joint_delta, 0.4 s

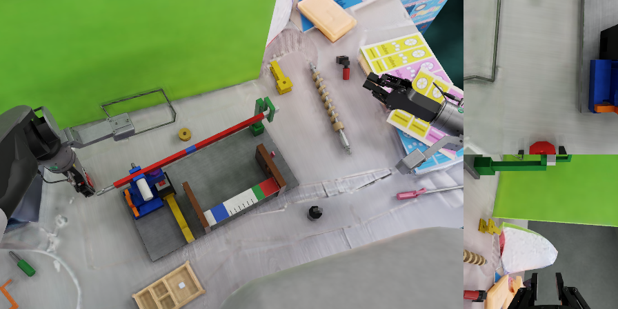R joints 30 67 -89 -62 -36 -22 -66, 430 -347 168, 78 62 -3, 3 2 100, 23. L joints -66 37 102 -58 -16 27 -54, 470 289 28, -1 1 -100, -99 -16 1, 49. Camera 117 64 928, 32 -11 -94, -32 -95 0

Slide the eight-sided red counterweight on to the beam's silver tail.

R500500500500500500500499 L507493501513501490505458
